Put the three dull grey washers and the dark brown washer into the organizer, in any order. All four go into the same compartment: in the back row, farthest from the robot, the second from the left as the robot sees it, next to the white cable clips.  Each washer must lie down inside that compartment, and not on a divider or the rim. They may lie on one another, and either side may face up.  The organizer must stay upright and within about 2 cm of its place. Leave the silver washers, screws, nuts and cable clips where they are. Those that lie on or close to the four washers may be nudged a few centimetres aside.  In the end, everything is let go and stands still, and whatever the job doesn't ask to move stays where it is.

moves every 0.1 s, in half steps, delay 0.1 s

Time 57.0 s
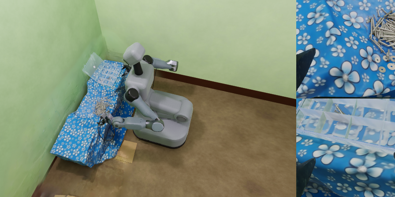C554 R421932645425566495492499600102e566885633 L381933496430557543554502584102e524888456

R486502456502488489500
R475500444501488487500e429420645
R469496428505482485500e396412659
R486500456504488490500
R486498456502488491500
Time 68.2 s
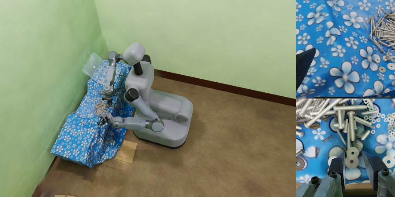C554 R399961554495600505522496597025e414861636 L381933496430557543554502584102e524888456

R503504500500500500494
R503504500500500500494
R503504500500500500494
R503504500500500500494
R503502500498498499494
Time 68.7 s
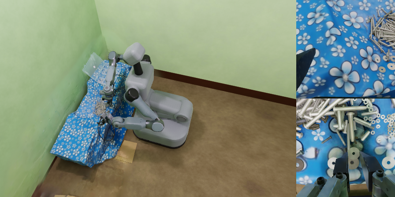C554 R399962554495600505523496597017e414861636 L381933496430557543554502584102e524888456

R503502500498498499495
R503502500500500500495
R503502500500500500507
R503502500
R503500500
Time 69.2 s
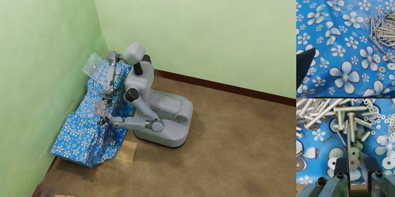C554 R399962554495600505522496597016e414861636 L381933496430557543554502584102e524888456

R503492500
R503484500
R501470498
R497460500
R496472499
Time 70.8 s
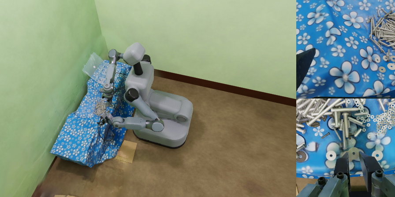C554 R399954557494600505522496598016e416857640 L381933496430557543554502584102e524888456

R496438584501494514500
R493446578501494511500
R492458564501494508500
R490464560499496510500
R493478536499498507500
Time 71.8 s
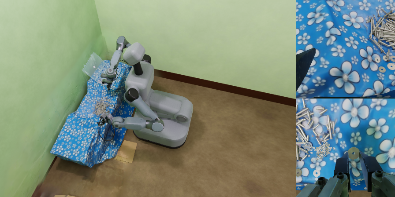C554 R394936589480598505516499599016e436841669 L381933496430557543554502584102e524888456

R477490554499496504500
R471486570500500506500
R482492545
R479494543500500503500
R471496554500498506500
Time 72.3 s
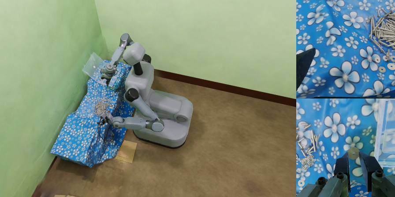C554 R389933601477597504514499599016e445839677 L381933496430557543554502584102e524888456

R465494570500500506500
R480496544
R476496546500500503500
R470496553502498504500
R465496570502502504500
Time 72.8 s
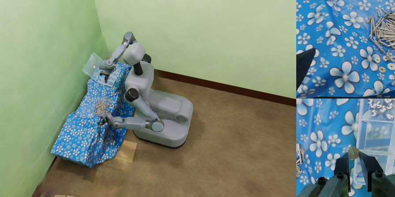C554 R382932614473596504512500599016e454838682 L381933496430557543554502584102e524888456

R478498544
R478498547500500503500e522486508
R471496554499498504500e526482510
R465494573502500504500
R476496548
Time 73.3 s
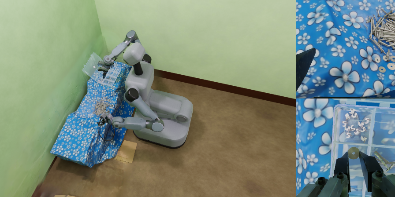C554 R375930628470595503511500599016e461836685 L381933496430557543554502584102e524888456

R478502547500500503500
R470506556500498506500
R471508567e516482503
R484510539e504472498
R489522528
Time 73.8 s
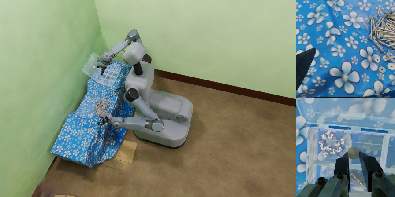C554 R369931640467594503510500599016e465835686 L381933496430557543554502584102e524888456

R493534515
R497542513
R500528506e488480492
R500522503e487472491
R498518506
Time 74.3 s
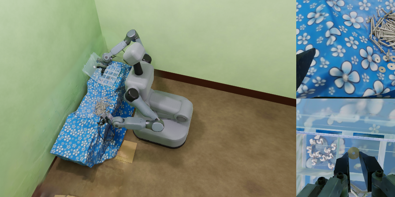C554 R367937643467594503510500599016e463833685 L381933496430557543554502584102e524888456

R499522507
R500520503
R502522501e488482492
R502520501e485476490
R499516507
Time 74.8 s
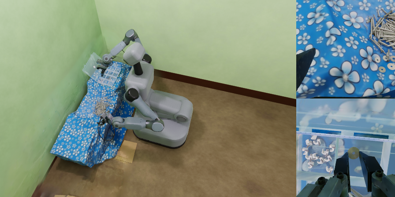C554 R367941643467594503510500600016e461831684 L381933496430557543554502584102e524888456

R498512506
R499508502
R502508501e497490497
R502506501e497490497
hold
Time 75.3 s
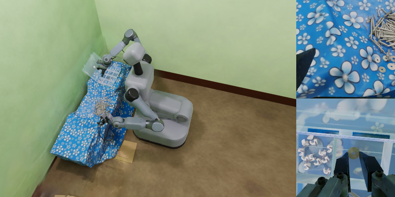C554 R367943644467594504510500599016e459829683 L381933496430557543554502584102e524888456

hold
hold
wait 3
R500500500499500502514
R500500500499500502508
hold
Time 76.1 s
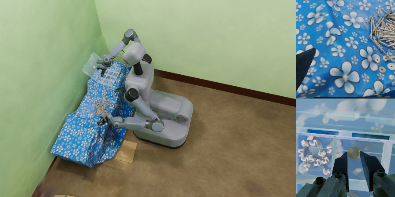C554 R366943644466594503510500599022e459829683 L381933496430557543554502584102e524888456

hold
hold
hold
R504474498
R505446497
R512432468501494498500
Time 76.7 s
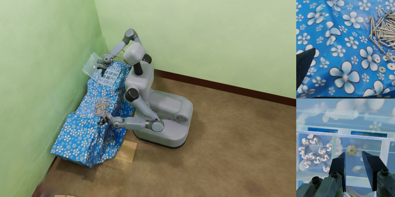C554 R367940644467594503510500599024e460827683 L381933496430557543554502584102e524888456

R523432437501490496500e496442480
R529460421500488494500e480444474
R527484433504488495500
R531502437504488493500
R520500456501492496500
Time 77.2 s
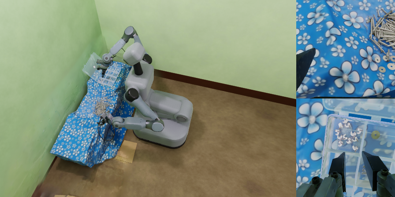C554 R373930629471596501503499600024e458817679 L381933496430557543554502584102e524888456

R517498456500492497504
R522500445500492494500e471472472
R528500429500488494500e462468464
R517498459503492497500
R520504459501494496500
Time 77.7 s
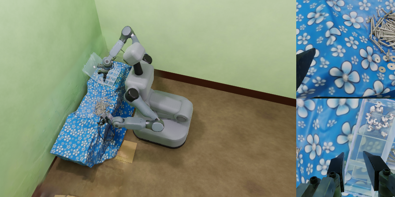C554 R379930616475597499495500600027e451813673 L381933496430557543554502584102e524888456

R522508445501492496500
R528510429501488493500
R518508455500492494500
R515510455500492497500
R521516442500492494500
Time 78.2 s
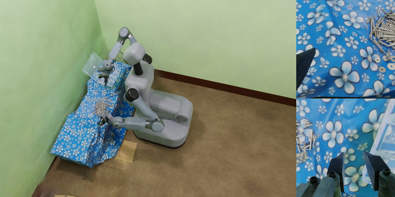C554 R383932604478598498488499599027e444811667 L381933496430557543554502584102e524888456

R530518428501488493500
R517512459501492496500
R517514456500494494500
R520520443500492494500
R523522430501488493500
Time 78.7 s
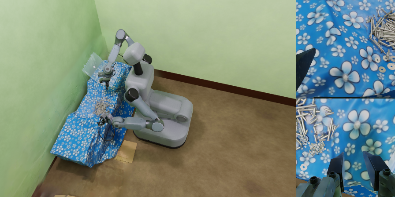C554 R388936590483599497481500598027e436812660 L381933496430557543554502584102e524888456

R515514458501494496500e472528484
R513514458500494497500e472538489
R519522442500492494500
R523526430500490494500
R513516458500494497500e475544486
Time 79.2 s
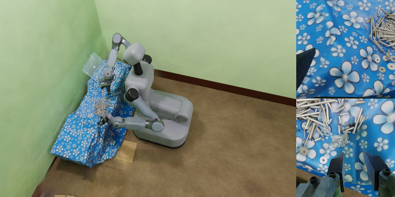C554 R393940577488599497474500597027e426818652 L381933496430557543554502584102e524888456

R514518459500494494500e475556492
R520524440498492493500
R523526427498490493500
R514516456501494496500e478556483
R510518461501494496500e482572490
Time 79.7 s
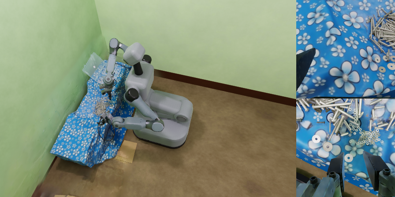C554 R398945564492600497467501594027e419828645 L381933496430557543554502584102e524888456

R516526451497494495500
R518526449498494496500
R512520462501494496500e487560481
R506512478e496562499
R506518484
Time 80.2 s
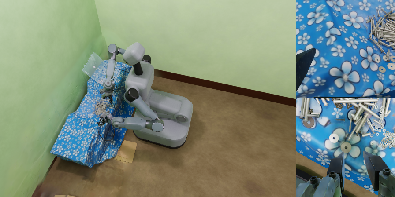C554 R401951555495600497462501593027e415842640 L381933496430557543554502584102e524888456

R501520493
R501520496
R503518497e502528501
R503518497e503528503
R504516495
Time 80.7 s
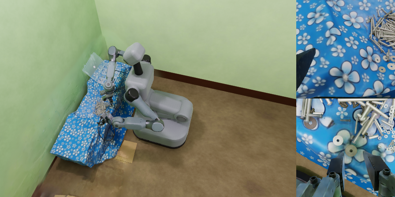C554 R401955553496600497462502593027e414849640 L381933496430557543554502584102e524888456

R500514497
R501514496
R503510497
R501506498
hold
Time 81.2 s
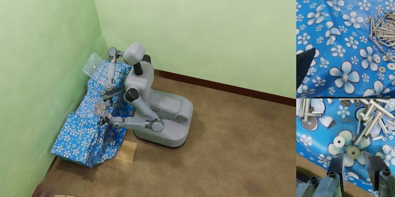C554 R401957553496600496462502593027e414852640 L381933496430557543554502584102e524888456

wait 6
R504504501
R507506501497500500500
R507508501
R506506502
R503504500
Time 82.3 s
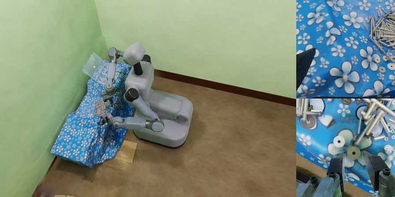C554 R402959553496600495462503592027e415853640 L381933496430557543554502584102e524888456

R502504501
R502504501
R502506501
R502506501
R502506501
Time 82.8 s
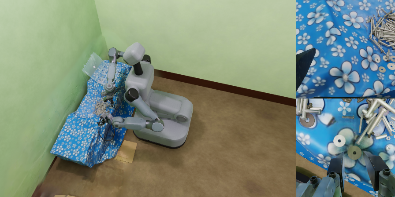C554 R402960553496600495462503592027e415853641 L381933496430557543554502584102e524888456

R500504500
R499504502
R500500500
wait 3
R500504500
R502506501
R502504501
R502504501
R502504501
R502504501
R502504501
R502504501
R502504501
R502504501
R502504501496500499500
R502504501491500495500
R503504503495500496500
R502504501e500494500
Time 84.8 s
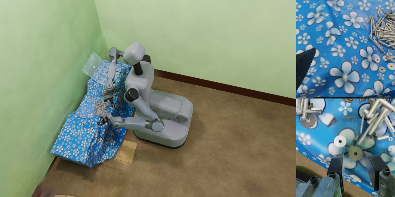C554 R402961553497600491462507592027e416854643 L381933496430557543554502584102e524888456

R502504501
R502504504
R502504504
R502504504
R502504504
R502504504
R502504504494500498500
R502504504490500496500
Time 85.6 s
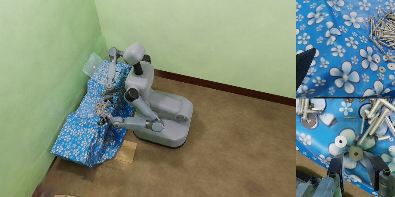C554 R402961552497600490462508592027e416854643 L381933496430557543554502584102e524888456

R503504505
R503504505e498488499
R503504505e497488495
R502504507
R503504505
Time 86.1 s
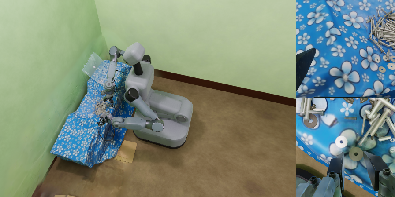C554 R402961552498599486462512592027e417852645 L381933496430557543554502584102e524888456

R503504505
R503504505
R503504505
R500500506
R500496506
R501498508506500500500
R498498509507498501500e492480488
R498502506e495484490
R498506506
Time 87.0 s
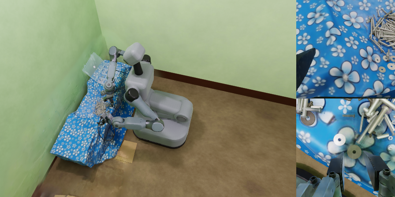C554 R403961553499599489461510592027e416851644 L381933496430557543554502584102e524888456

R499506504500502500495
R499504504500502500495
R500504503500500500494
R503504503500500500494
R502504501500500500494
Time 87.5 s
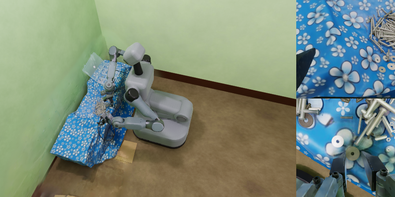C554 R402961554498599489462509592022e416850643 L381933496430557543554502584102e524888456

R504502501501500498494
R503502503501500498494
R503502503500500500495
R503502503500500500495
R503502503501500498507
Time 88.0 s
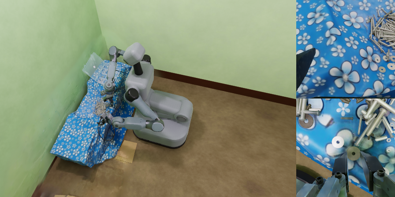C554 R402961553498599489462509592019e416850643 L381933496430557543554502584102e524888456

R503500503
R503492503
R503484503
R500470500
R497458500
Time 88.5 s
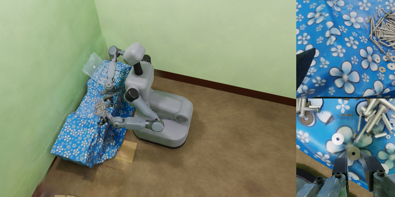C554 R403959554499599490462509592019e416850643 L381933496430557543554502584102e524888456

R494470500
R497488500
R499496502
R499496502
hold
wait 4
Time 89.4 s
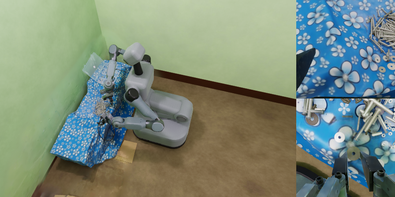C554 R402955554499599490462509592019e417846645 L381933496430557543554502584102e524888456

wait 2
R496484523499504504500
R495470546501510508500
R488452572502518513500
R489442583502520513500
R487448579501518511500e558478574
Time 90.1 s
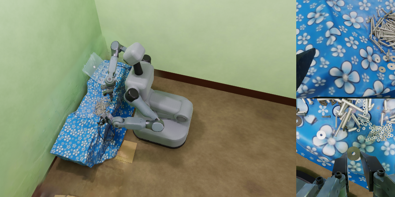C554 R401948565492599491470506595019e422842654 L381933496430557543554502584102e524888456

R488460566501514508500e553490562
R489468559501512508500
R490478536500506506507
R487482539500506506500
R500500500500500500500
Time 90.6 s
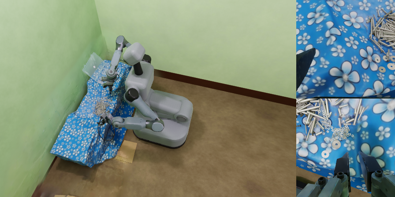C554 R398939580484598493481504598015e433837667 L381933496430557543554502584102e524888456

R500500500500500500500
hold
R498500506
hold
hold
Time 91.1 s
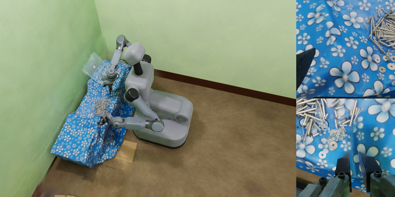C554 R397939581484598493481503598014e434837667 L381933496430557543554502584102e524888456

R502520483498496493514
R505538464498494487506
R506552460498494485513
R506552466496494486508
R505544476498496487506
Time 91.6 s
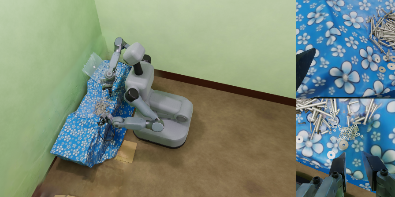C554 R398945574491599491477507597026e429840663 L381933496430557543554502584102e524888456

R504536480498496490500
R502522489500498494500
R501520496
R501522498
R503526500
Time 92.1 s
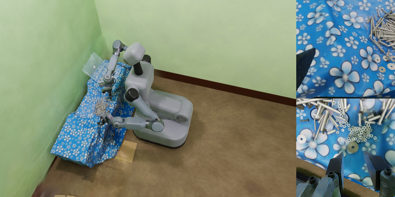C554 R398952571497599490475509596029e426845659 L381933496430557543554502584102e524888456

R503522500e495496493
R501518498e494492492
R499516502
R497516500
R500516500
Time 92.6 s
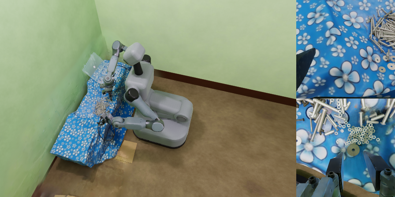C554 R398956571497599490475509596029e424845657 L381933496430557543554502584102e524888456

R501512498
R501506498
R501504498
R502504501
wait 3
R503508500
R503512500498502499500
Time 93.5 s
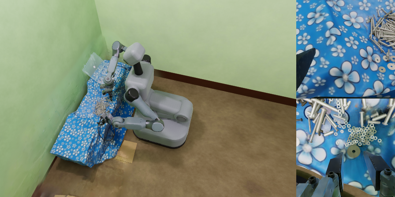C554 R399958570497599490475509596029e424846657 L381933496430557543554502584102e524888456

R504514501
R503514503
R503510503e497490497
R502508501e497486495
R500500500
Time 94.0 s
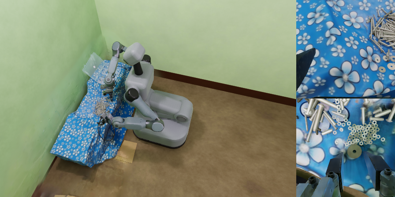C554 R400960570498599489476510596029e424847657 L381933496430557543554502584102e524888456

R500500500
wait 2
R502502501
R502506501
R502506501
R502504501
R502504501
R502504501
R502504501
R502504501
R502504501
R502504501
R502504501504500501500
R502504501509500502500
R503504500507500501500
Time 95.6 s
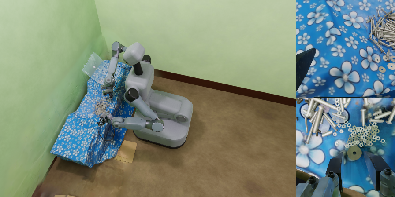C554 R399961570496600491476508597029e423846655 L381933496430557543554502584102e524888456

R504504501
R503504503
R503504503
R503504503
R503504503
R503504503
R503504503
R503504503498500499500
R503504503497500497500
R505504504497500497495
